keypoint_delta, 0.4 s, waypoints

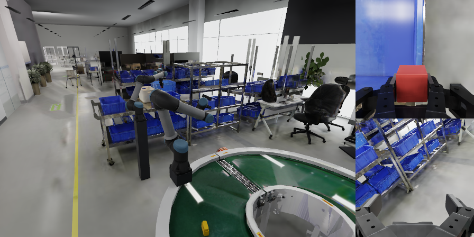R 262 544 1723, 17 40 90, 89 34 -31, 85. L -271 637 3061, 7 100 4, 47 0 -89, 33. Camera 1084, 0 37 93, 100 0 0

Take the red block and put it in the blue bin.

R500499500497499502505502499 L418516536468500519499500462
